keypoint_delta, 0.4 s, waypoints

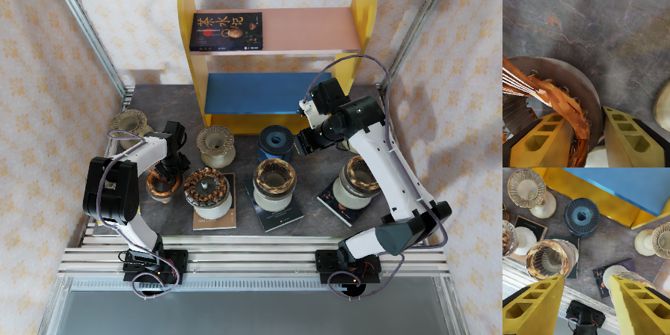R 163 667 448, -16 92 35, 90 0 43, 56. L -281 908 478, -9 99 11, 78 0 63, 33. Camera 949, -1 87 48, 100 1 0

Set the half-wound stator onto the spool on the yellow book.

R502500501502500500494501497 L500459498470499479520499520
